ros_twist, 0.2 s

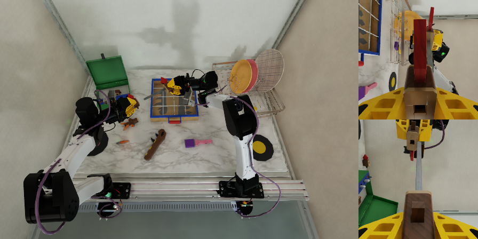R 409 24 253, -19 98 9, -6 -10 99, 22. L 312 178 250, 55 -83 -10, 4 -9 100, 22. Camera -116 -2 854, 51 -2 -86, -1 -100 2

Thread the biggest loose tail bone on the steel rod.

right_twist: {linear: {x: -0.009, y: -0.006, z: 0.015}, angular: {x: -0.02, y: -0.01, z: 0.00}}
right_gripper: {position: 0.000}
left_twist: {linear: {x: -0.021, y: -0.070, z: 0.013}, angular: {x: -0.06, y: -0.22, z: 0.11}}
left_gripper: {position: 0.000}
